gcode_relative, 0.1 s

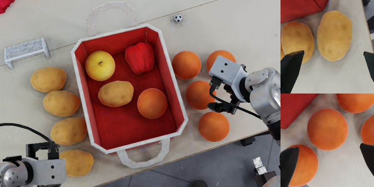R 301 -209 92, 27 42 -87, 75 -66 -8, 81. L 208 203 86, 15 -48 -86, -96 14 -25, 80. Camera 74 33 927, 30 -6 -95, -21 -98 0

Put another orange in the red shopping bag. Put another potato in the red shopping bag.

T1 G91 G1 X0.6 Y0.7 Z-1.9 A0.0 B0.0 C0.0 S81.8
T2 G91 G1 X-0.3 Y-0.4 Z-2.5 A0.0 B0.3 C0.0 S81.8
